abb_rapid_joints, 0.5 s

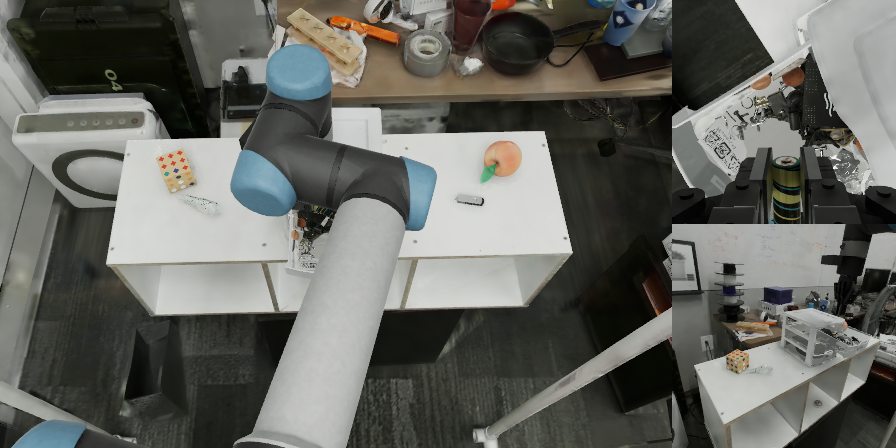R joints -198 -79 91 -102 -90 -76, 579 -42 243, 0 0 -100, 85 -52 0, 13. Camera 108 -77 1053, 46 -1 -89, -2 -100 0
MoveAbsJ [-197.5,-78.9,91.0,-102.0,-90.1,-76.3], vmax, fine, tool0;
g_MoveTo 13.2;

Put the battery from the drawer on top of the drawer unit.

MoveAbsJ [-194.4,-66.3,77.2,-101.0,-90.3,-73.1], vmax, fine, tool0;
g_MoveTo 0.0;
